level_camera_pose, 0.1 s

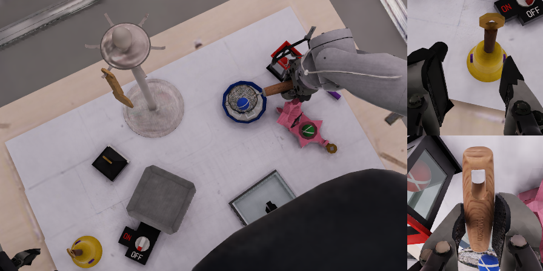R 200 1076 354, -16 98 13, 27 18 -95, 23. L -315 991 -46, 63 54 56, 64 3 -76, 40. Camera 1134, 0 98 21, 100 0 0
R550769338484598513527518405023 L421748239563554556564503424040

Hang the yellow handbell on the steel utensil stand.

R550769338483598513527518405008 L422750238564553555564502423040
